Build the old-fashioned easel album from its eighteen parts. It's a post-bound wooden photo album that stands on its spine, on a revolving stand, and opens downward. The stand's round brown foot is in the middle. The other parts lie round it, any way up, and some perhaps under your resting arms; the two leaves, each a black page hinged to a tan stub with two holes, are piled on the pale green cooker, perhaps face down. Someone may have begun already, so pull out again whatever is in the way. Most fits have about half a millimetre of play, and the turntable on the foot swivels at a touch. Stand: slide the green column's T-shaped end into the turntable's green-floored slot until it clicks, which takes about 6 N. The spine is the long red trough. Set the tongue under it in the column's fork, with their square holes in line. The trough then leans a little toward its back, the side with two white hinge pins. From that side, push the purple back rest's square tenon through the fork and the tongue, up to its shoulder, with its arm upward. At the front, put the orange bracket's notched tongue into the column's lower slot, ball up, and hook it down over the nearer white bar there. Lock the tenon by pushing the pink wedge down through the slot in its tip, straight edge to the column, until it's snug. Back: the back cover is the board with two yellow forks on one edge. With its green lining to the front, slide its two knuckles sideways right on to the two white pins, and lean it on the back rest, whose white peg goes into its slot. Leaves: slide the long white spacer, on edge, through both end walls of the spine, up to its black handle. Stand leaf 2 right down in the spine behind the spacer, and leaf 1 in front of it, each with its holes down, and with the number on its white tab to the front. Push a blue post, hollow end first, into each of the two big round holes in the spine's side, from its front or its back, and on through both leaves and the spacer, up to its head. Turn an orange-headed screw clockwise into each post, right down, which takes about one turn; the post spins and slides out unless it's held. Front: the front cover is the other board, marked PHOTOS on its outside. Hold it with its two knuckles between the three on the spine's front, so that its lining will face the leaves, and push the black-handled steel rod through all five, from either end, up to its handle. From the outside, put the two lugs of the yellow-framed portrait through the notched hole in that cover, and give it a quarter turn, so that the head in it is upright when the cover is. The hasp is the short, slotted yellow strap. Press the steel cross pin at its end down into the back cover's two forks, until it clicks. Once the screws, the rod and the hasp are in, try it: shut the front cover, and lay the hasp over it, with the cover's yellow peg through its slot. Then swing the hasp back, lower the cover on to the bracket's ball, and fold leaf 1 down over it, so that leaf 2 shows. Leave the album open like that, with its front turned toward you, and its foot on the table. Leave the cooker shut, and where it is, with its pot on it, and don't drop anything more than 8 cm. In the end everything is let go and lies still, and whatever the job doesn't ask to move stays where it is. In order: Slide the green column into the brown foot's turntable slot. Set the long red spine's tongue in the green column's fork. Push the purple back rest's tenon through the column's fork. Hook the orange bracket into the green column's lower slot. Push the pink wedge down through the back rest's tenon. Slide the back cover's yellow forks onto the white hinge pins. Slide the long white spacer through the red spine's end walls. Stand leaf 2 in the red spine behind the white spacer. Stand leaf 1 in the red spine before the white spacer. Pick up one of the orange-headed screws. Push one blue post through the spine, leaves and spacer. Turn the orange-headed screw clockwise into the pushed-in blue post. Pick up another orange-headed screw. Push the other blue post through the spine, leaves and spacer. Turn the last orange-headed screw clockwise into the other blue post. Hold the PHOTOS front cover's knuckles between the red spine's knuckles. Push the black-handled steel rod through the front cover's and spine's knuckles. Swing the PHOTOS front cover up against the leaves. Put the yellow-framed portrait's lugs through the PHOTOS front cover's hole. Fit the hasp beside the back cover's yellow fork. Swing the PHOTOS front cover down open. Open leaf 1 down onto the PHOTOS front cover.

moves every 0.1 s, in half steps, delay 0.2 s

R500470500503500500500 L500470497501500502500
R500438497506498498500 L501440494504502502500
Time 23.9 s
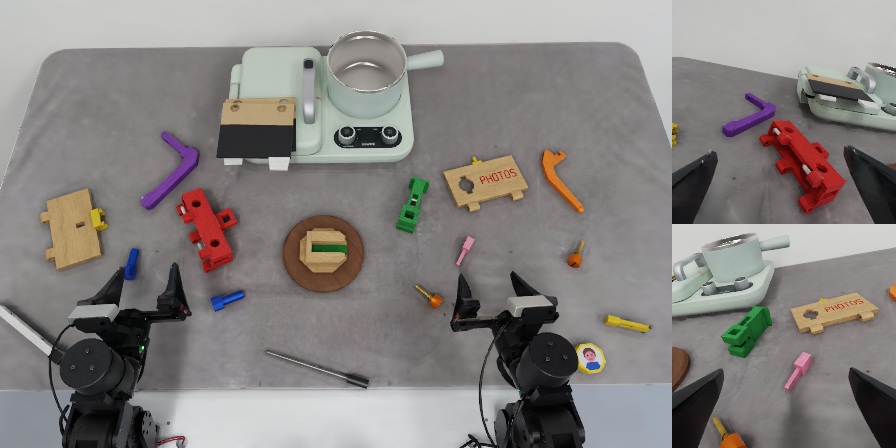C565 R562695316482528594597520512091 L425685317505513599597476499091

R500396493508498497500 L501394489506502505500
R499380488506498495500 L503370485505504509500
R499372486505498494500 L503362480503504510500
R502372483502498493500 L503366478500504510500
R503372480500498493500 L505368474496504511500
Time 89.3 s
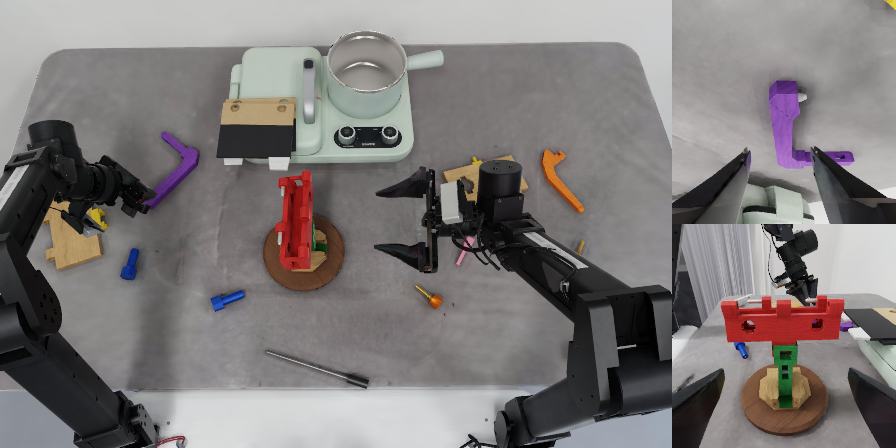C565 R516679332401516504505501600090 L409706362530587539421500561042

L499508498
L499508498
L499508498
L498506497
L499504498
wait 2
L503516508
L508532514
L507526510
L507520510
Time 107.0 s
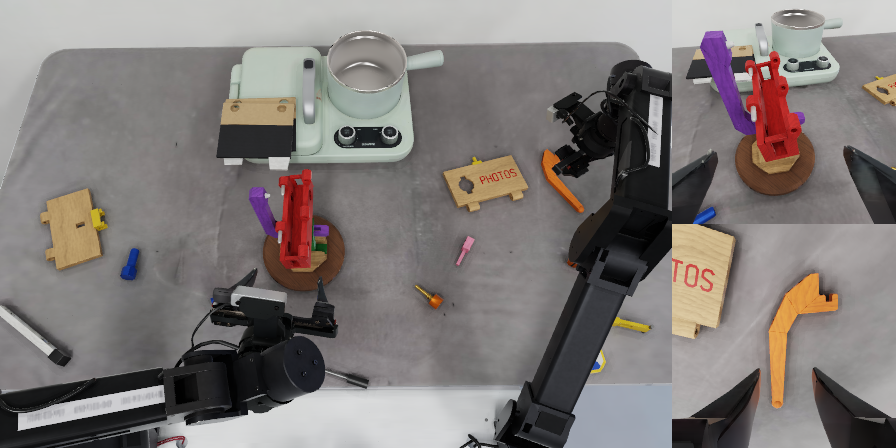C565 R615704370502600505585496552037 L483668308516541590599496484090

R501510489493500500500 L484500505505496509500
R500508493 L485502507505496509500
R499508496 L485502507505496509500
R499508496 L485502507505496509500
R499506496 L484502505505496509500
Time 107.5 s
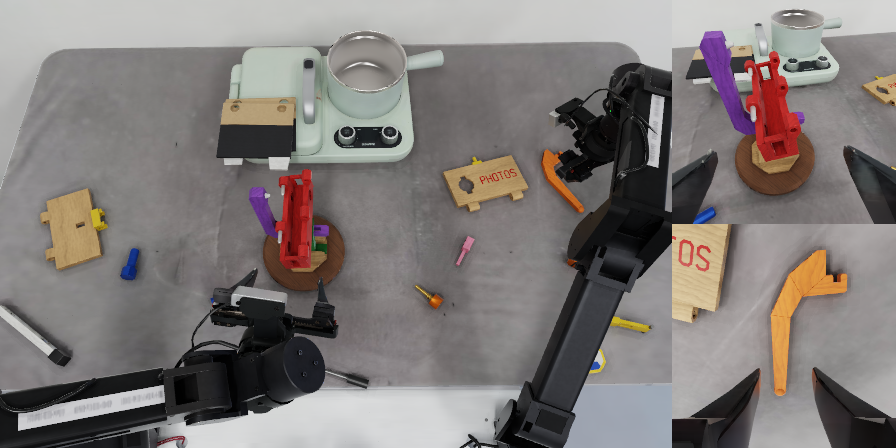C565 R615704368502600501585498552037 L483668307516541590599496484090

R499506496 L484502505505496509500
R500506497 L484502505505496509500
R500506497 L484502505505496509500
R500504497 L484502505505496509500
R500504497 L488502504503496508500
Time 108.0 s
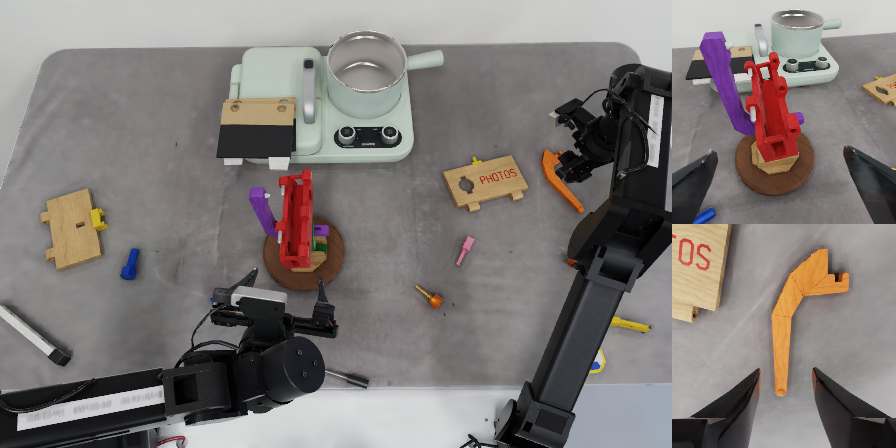C565 R615705368502600501585498552037 L483668308516540590599497484090

R500506497 L492502503
R499506496 L497502502
R499506496 L497502502
R500506497 L497500502
R500506497
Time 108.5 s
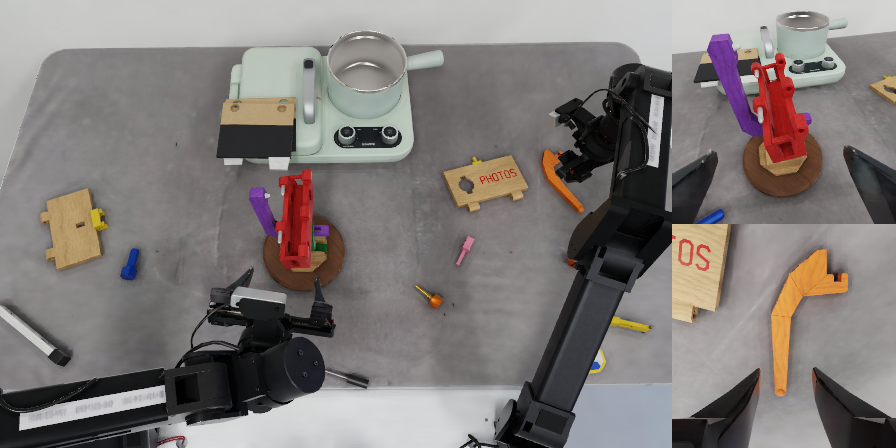C565 R615704368502600501585498552037 L482668308514540591599500485090

R499506496
R499508496
R499506496
R500504497
R500506497
R499522496
R499538496
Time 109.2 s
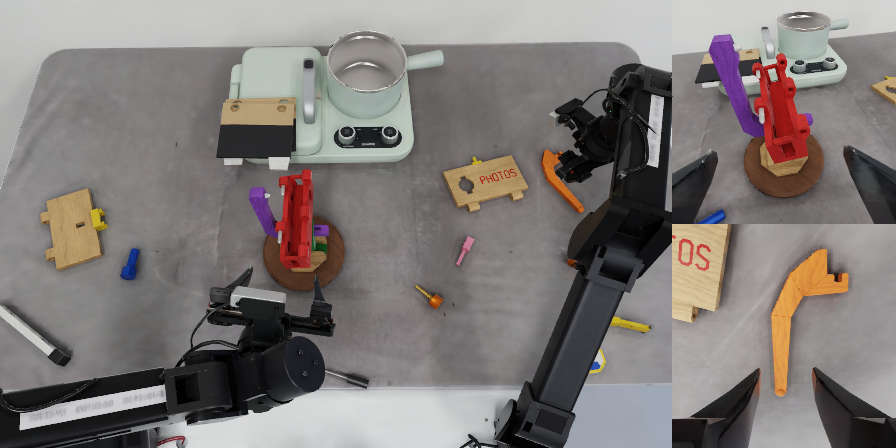C565 R615704368502600501585498552037 L482668308513539591599500486090

R500528497
R501522502
R501520502
R500524500
R500520500
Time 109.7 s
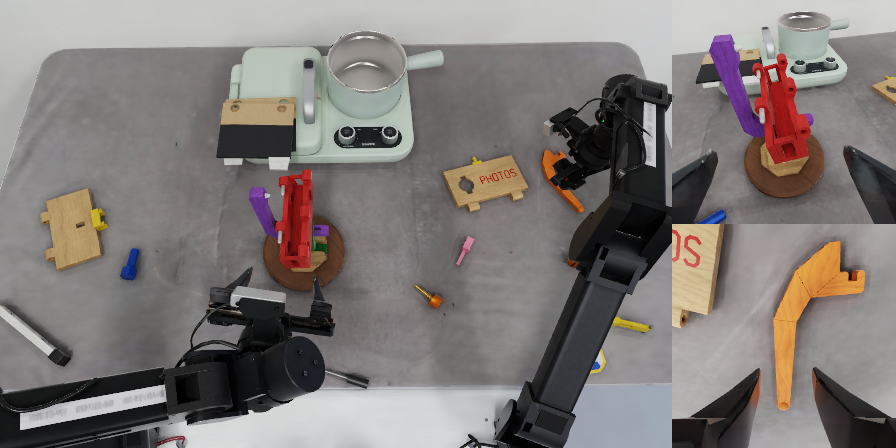C565 R615712367501600500585499552037 L482668308513539591599500486090

R500512500
R500512500
R499514498
R499516498
R499512498
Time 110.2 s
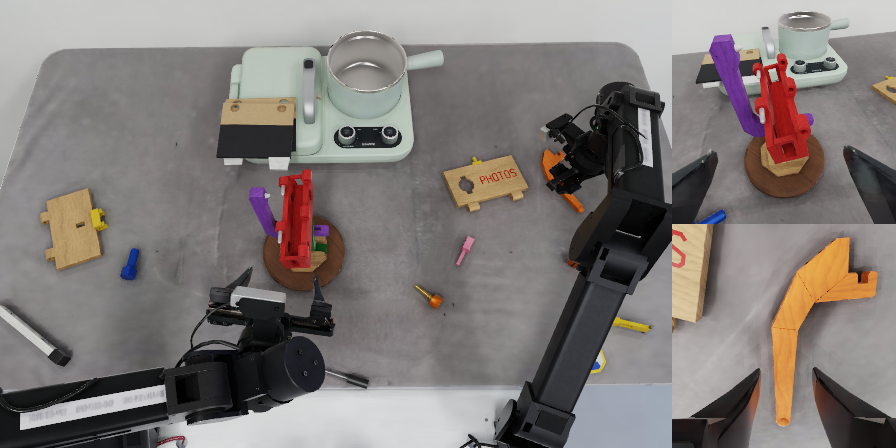C565 R615716367501600500585499552037 L482668308513539591599500486090

R500506500
hold
hold
hold
R499502498498500501462
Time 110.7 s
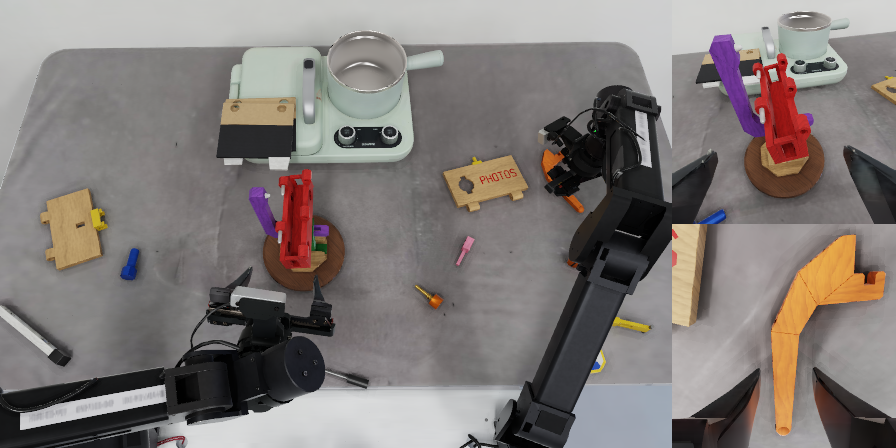C565 R615717367502600500585499552037 L482668308513539591599500486090

R500502497498500501462
R499502496498500501478
R499504496498500501485
R498504497498500501485
R498504497498500501485
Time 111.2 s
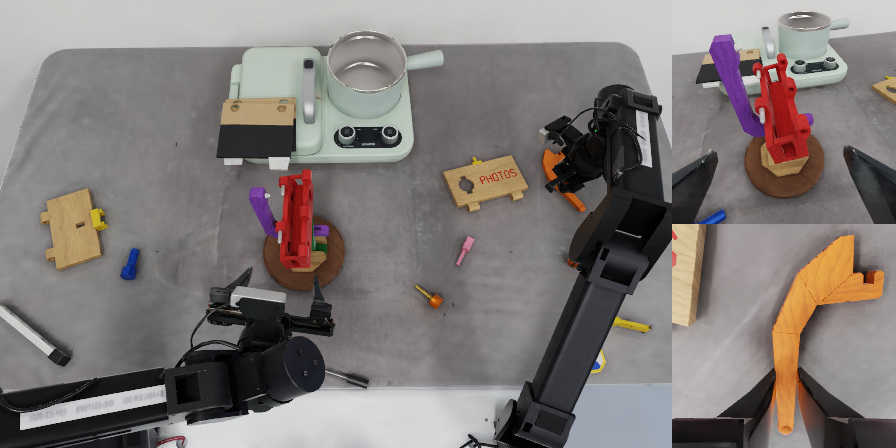C565 R615717368502600500585498552015 L482668308513539591599500486090

R498504497
R498504497
R498504497
R498504497
R498502497
R498502497
R498502497
R499502498
R498502497
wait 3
R499504498
R499478498 L520488507501502492460
R499452498 L542476516502504483460
R468430514510514503490 L576452527507510470460
R438426530520528507490 L598438533512516460476
R409418542528538514490 L605422535520520454488
R400412547533544517490 L602412535526520452500
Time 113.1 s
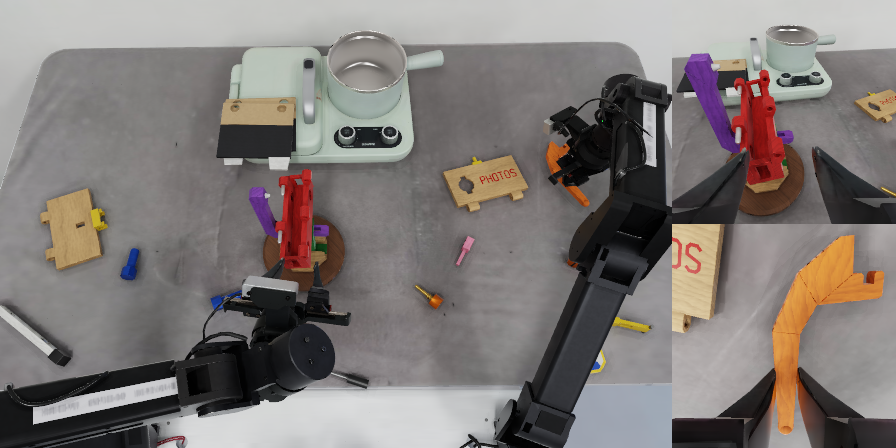C565 R611707369500600504589498545015 L492662313522533592597486482035

R401412538531548521490 L584408534532518453500
R402412533531548524490 L569408530536516455500
R400410527528544529490 L548414529540512457500
R399408522527542532490 L535420529541510458500
R399410510524542537490 L519428531540506464500
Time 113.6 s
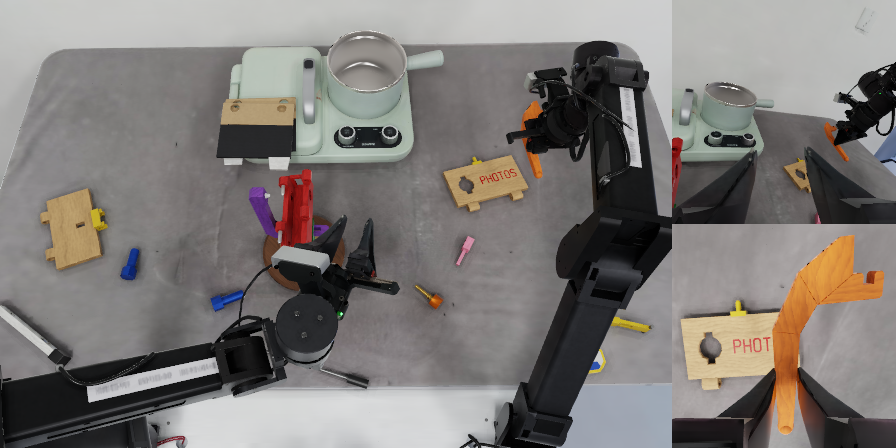C565 R585687377489596527599507514015 L510644321538499593585461465032

R400408504522540539490 L509436531540504467500
R400406498519536541490 L499454528536502472500
R400406491517534545490 L497464525533502477500
R403408482514532547490 L496470518528502484500
R403406476511530547490 L498478514521502489500
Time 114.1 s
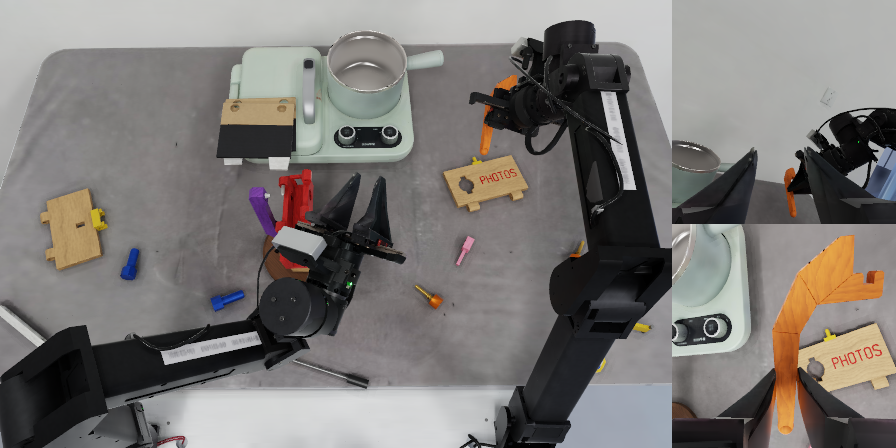C565 R560667375471585544592537489015 L510633330533465588574452453032

R406404469508526550490 L502486506514504495500
R408406462505524552490 L506492498507504500500
R413406453500522553490 L509496495
R417406448499518554490 L509500495
R426412443496514551490 L509500495
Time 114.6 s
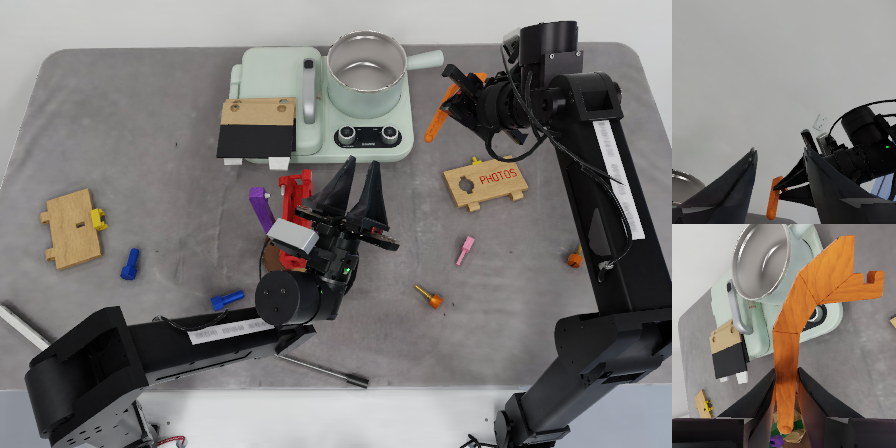C565 R537647365450569553568569474015 L509630332530455584572452449032

R433418443494512548490 L509500495
R447430450493510540490 L509502495
R457438457494508538490 L509500495
R471450469496506528490 L509500495
R479458476499504521490 L510502497
